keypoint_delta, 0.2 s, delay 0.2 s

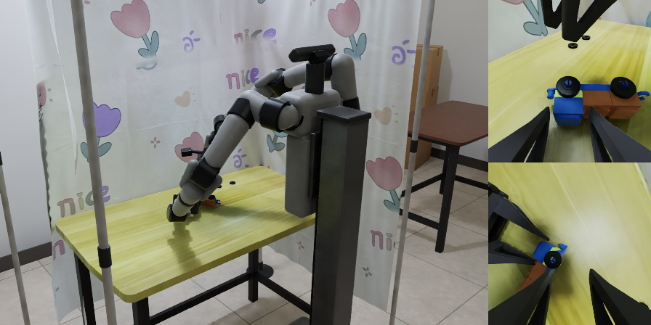R -183 746 1854, -38 92 -6, -18 -1 98, 39. L -197 819 1796, 33 26 91, 94 0 -34, 42. Camera 848, 0 34 94, 100 0 0

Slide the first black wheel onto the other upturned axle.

R502487508503499493502501501 L493486482502500500494499503
